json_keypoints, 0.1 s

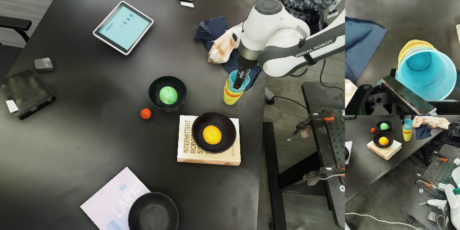R 528 -178 162, 0 0 -100, 33 94 0, 80. Camera 749 396 976, 3 -44 -90, -100 -7 0
{"arm": {"points": [527.1, -178.5, 281.7, 511.2, -225.7, 161.6, 544.2, -131.0, 161.8]}}

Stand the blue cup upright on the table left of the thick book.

{"arm": {"points": [524.1, -177.5, 281.8, 514.5, -205.7, 161.8, 533.7, -149.1, 161.8]}}
